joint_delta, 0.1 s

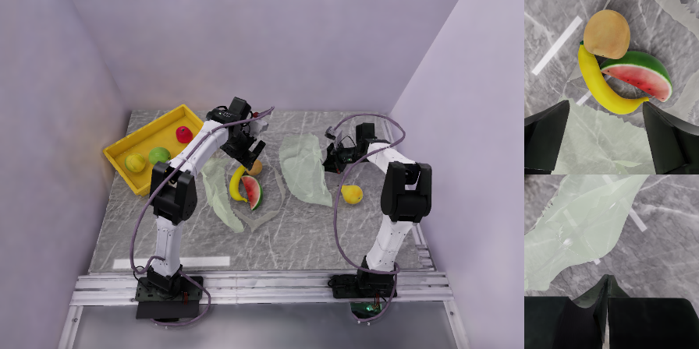R joints -4 116 78 -32 -49 -43, 419 -216 66, 27 74 -61, 81 -52 -27, 0. L joints -26 122 113 -61 11 15, 406 88 132, 22 -32 -92, -68 -73 9, 80. Camera -145 56 970, 51 -4 -86, -2 -100 4

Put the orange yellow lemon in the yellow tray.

L498527500542505479501
